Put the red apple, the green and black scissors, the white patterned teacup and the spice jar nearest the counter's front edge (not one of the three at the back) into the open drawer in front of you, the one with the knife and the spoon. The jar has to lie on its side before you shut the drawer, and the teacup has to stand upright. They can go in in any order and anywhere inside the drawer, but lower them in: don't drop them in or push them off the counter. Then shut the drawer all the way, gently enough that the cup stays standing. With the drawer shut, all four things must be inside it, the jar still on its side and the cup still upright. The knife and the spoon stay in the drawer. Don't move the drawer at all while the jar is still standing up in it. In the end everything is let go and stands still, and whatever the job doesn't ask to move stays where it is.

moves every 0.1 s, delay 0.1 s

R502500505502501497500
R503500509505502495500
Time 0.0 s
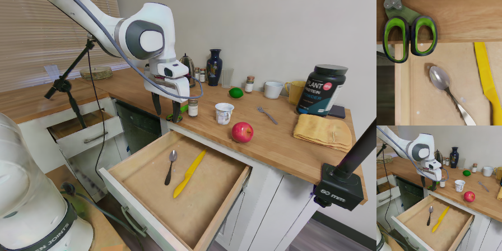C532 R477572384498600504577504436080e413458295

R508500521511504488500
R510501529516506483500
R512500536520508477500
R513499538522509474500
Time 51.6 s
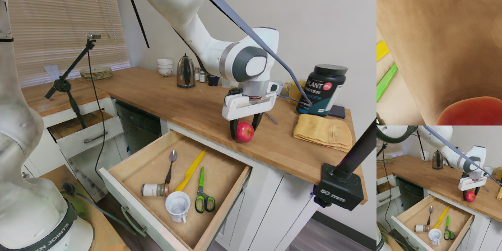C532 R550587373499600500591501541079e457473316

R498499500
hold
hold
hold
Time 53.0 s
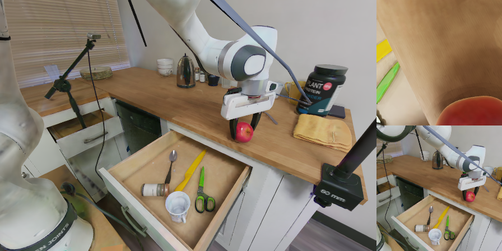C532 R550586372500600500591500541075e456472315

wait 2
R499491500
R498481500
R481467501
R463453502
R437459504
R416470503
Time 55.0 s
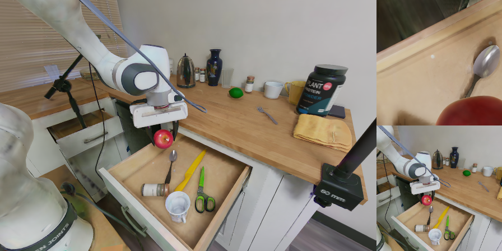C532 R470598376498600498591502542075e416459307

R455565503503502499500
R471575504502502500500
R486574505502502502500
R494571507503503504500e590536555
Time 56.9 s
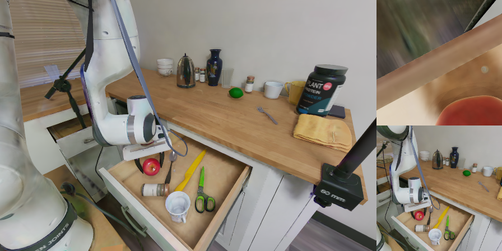C532 R455635375499600499592501540075e445472330

R501501504
R500501502
hold
hold
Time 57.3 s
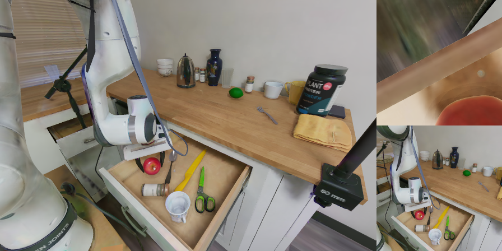C532 R455635376499600500592501540075e445472330

hold
R500501501501500500514
R500501501500500500505
hold
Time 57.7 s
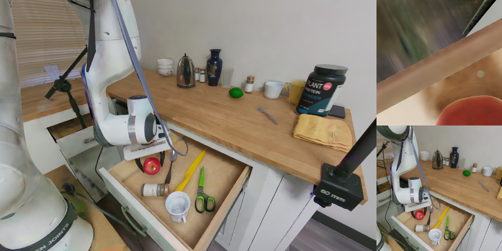C532 R455635376500600500592500540077e445472330

hold
hold
hold
R500490499
R500481499
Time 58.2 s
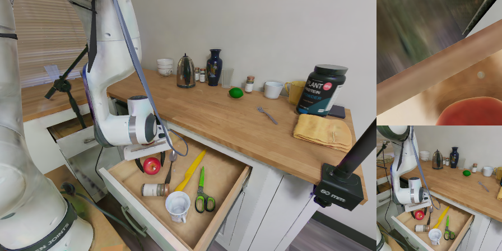C532 R455635377499600500592501540079e445472330

R501465499
R503452494
R504447470493508499494
R504447446487516499494
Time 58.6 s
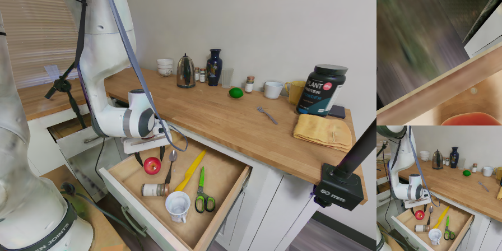C532 R454629381496600502593502537078e442469325

R504455420481524499488
R503462406478528499488
R502467400477531500488
R500471400477534500488
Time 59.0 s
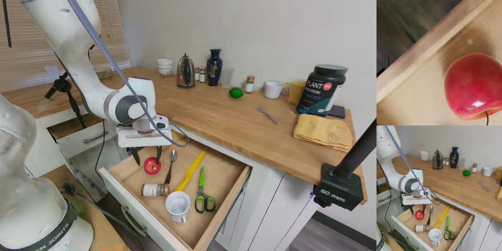C532 R455618364493599487599509514062e425461314

R499472402477536501488
R498473405477538501488
R496474407478539502488
R495475409478539502488
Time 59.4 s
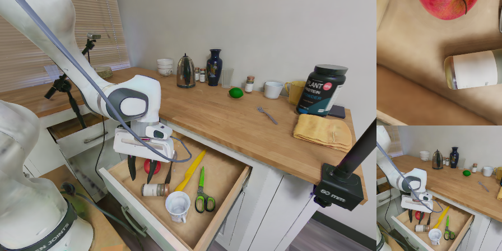C532 R456612341485594469598509481046e413459307

R494483420480535502488
R494492431481531502488
R492509448487521502488
R490524460491512502488
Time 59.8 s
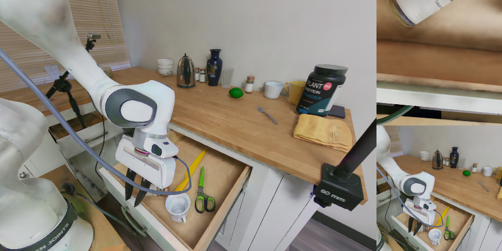C532 R457607316470586459583502444026e410459305

R487537473495506503488
R487546483498503503489
R487543490500502503491
R487538494500502504494
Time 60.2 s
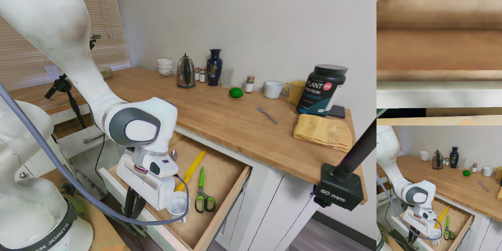C532 R456615308468584456579498439007e421460307

R490525497501502504495
R493514498501502503500
R497506499
R500502498
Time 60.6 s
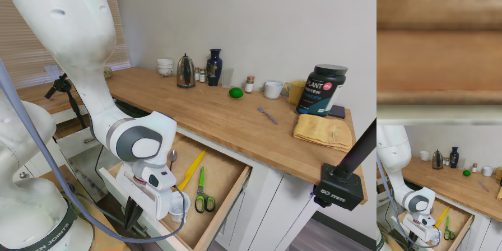C532 R453623307466583456579500438000e435462308

R500501497500501500504
R499500496
R499501496
R498501496
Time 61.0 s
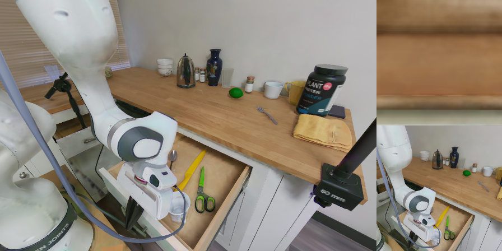C532 R453623308466583457579500438000e435462307

R498501496
R498500496
R498500496
R498500496
R498500496
R498500496
R498500496
R498500496
R498500497
R498500498
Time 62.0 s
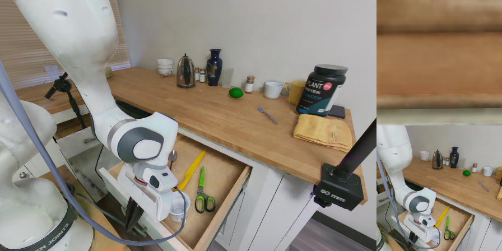C532 R454623307465583457578500437000e436462307

R498500499
R498500499
R498500499
hold
hold
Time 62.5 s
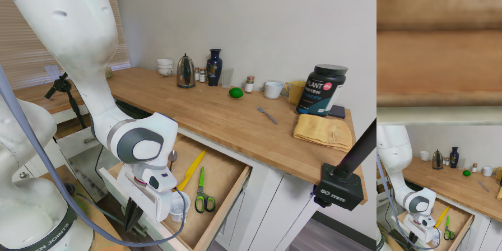C532 R453623306465583457578500437000e436462307

hold
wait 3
R503500504501500499500
R506500507502500498500
R511500513503500497500
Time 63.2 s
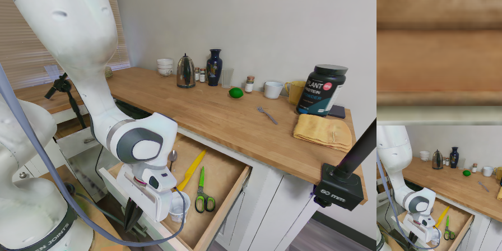C532 R453623307465583457578501438000e436462307

R515500518505501496500
R519499523506501495500
R521498526507501495500
R527498535509501493500
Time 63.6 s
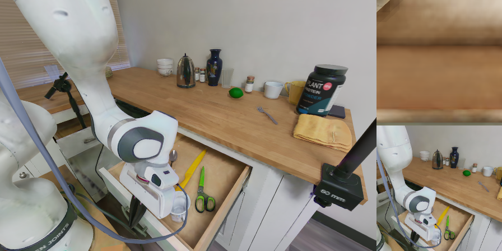C532 R456624310468586460579500438000e435462307

R535498544511501491500
R541497552513501489500
R545497557514501489500
R546497559515501489500
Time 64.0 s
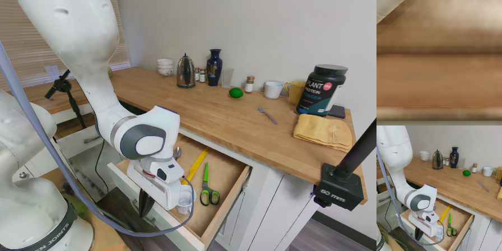C532 R463624318475591468579500438000e435462308

R545497559515501489500
R543498560515501490500
R541499560515501490500
R541500560514502491500
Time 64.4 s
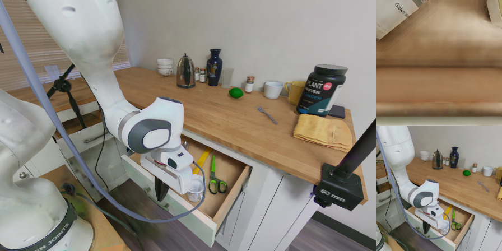C532 R475623331486597481579499439000e436462308

R541501560514502491500
R541501560514502491500
R542502560514502490500
R542502560514502490500
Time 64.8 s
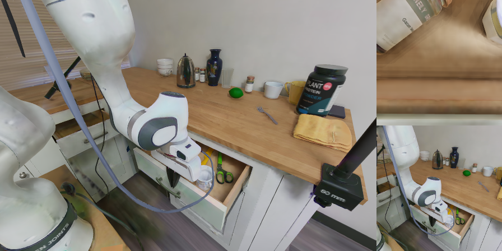C532 R485623345496600494579499439000e441464309

R542502559514502490500
R543502559515502490500
R544502560515502490500
R544502560515502490500
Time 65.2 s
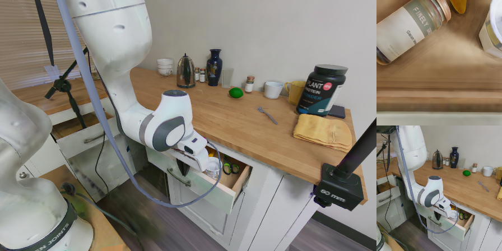C532 R495623358506600507579499439000e448467311

R544502560514502490500
R543502557513501491500
R541502555512501491500
R537502549511501492500
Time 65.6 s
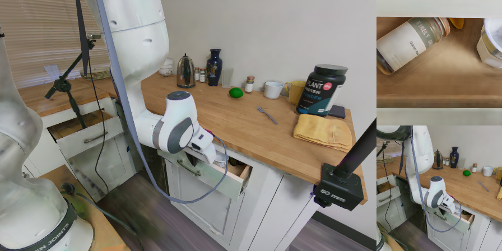C532 R506623371516597520579500438000e454471316

R534502545510501492500
R529502538508501494500
R525502533506502495500
R522502529504502496500
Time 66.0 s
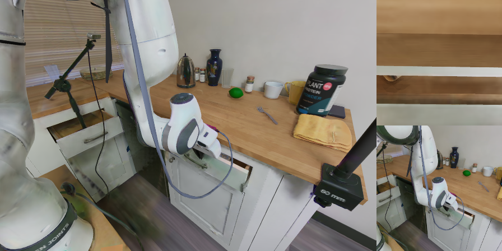C532 R513623381522593529579500439000e458476322

R520502526503502497500
R519502525503502498500
R519502525503502498500
R519502525503503498500
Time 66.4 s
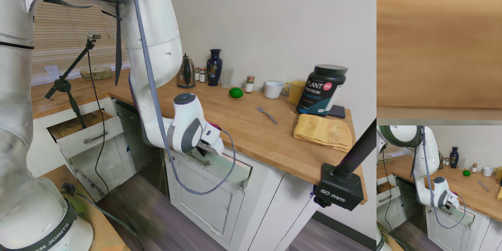C532 R516623385524592531580500439000e459478325

R520502526503503498500
R519502525503503499500
R518502524503503499500
R515502520502503499500
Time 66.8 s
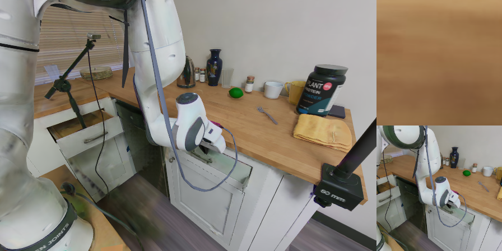C532 R519623389525591532580500439000e461479326

R514501518502502499500
R514500518502502499500
R514500518502502499500
R514500518502502499500
R514500518502502499500
R514500518502502499500
R514500518502502499500
R509499512
R503497505500502500500
R490490488498502502540
R477483472496502503540
R465468456494502505540
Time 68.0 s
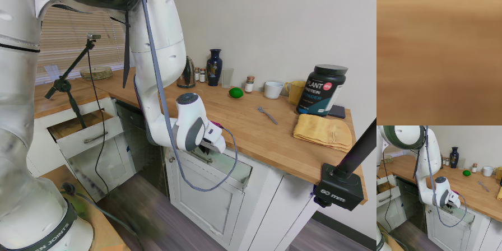C532 R519623388524591532579501439022e460478324

R463461452493502505540
R468460453491501504534
R472459452490501503518
R472461453489500503505
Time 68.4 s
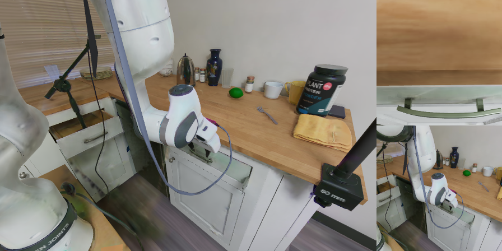C532 R510614380520593531579504438076e455471312

R474469459490501503500e439472474
R475474463491501503500e448477473
R479482466491501503500e457483480
R483488469491501503500e464486486
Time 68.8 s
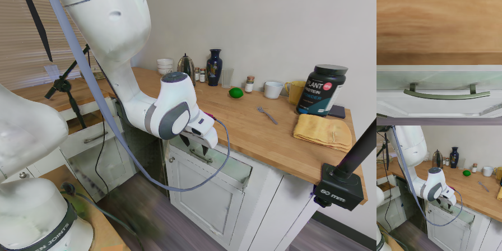C532 R506606375519594529579503438079e446465303

R488492472492501502500e470489491
R491495477493501502500e475492497
R494499482493501501500e481494501
R497501487494501501500
